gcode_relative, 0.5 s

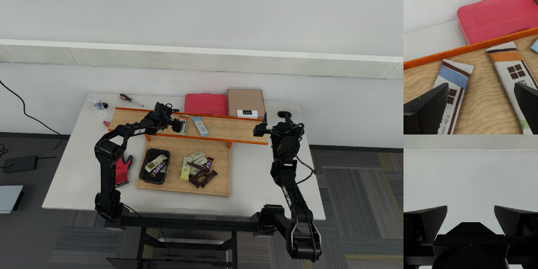R 369 -327 496, 100 3 9, -3 100 0, 80. L 492 151 225, 67 -22 -71, -32 -95 -1, 63. Camera -164 -39 1213, 51 1 -86, 7 -100 3

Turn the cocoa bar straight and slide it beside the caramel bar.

T2 G91 G1 X3.6 Y29.0 Z1.9 A-0.3 B-0.2 C-7.3 S63.8
